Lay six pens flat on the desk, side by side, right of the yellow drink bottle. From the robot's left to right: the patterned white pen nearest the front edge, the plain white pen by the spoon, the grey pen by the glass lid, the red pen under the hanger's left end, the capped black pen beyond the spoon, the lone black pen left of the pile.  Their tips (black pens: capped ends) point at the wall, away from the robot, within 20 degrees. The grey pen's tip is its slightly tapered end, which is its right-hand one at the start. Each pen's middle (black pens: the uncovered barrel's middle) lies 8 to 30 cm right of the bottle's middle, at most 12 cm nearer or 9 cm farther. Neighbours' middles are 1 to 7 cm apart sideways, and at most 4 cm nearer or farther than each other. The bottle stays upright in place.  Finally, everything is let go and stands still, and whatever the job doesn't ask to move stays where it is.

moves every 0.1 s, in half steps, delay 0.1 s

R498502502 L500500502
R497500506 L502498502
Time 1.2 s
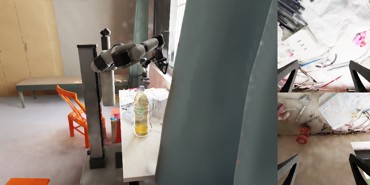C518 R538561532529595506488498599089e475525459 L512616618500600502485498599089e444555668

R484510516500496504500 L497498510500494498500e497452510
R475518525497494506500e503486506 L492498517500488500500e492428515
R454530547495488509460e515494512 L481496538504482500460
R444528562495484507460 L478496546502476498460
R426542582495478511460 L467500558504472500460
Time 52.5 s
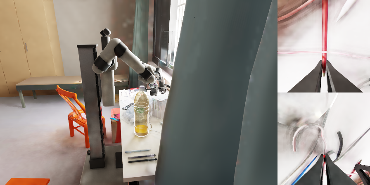C518 R534646625509593537520462590004e507561528 L560648645515598488440499420008e478556649

L447492540505486505493
L441494541505484505493
L433494540507484507493
L428492542507484509493
L429486538507486509493
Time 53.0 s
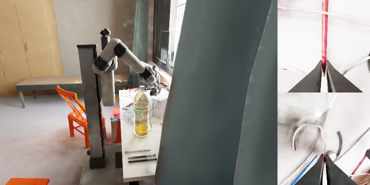C518 R534646625509593537520462590004e507561528 L546646652511599493450499414008e470553656

L429482538507490511493
R498500500500500504496 L440468531507494509493
R498502500497500510496 L452456526505496507493e463466524
R500502498497502512496 L472428515502500500493
R500500500497502510496 L483410504499504496493
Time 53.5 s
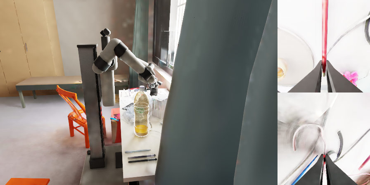C518 R534646625505593536521464591004e508561528 L530638657504600496454498411008e460543663

R498502500497500506514 L494390487494510487493
R498502500500500504511 L501378476488512482493
R497478492502502502509 L501380456481520475493
R494456481 L505384444476526469493
R497424461504502500500 L501396430470530462493
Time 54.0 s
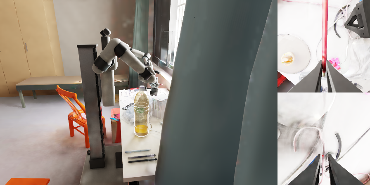C518 R532642625502593537522464591014e508558524 L531610646520596479440495420008e447526665

R503408442506504501500 L499408425469532460493
R502388422512506503500 L496416417467534460493
R499374411517508506500 L499418411465536457493
R504364404529512514500e469440359 L501416407463536455493
R506360404536514521500e451448359 L501418407463536457493
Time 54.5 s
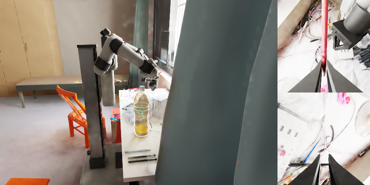C518 R530612608498586550528452583014e506544500 L532587623540571442416502445008e435513664

R501368397542516531500 L499420407463536457493
R495374397546518538500 L498422403463538457493
R500366399551520541518 L498422401463538457493
R498364401551518541518 L501422397461540457493
R498368401551518543510 L500424399463540457493
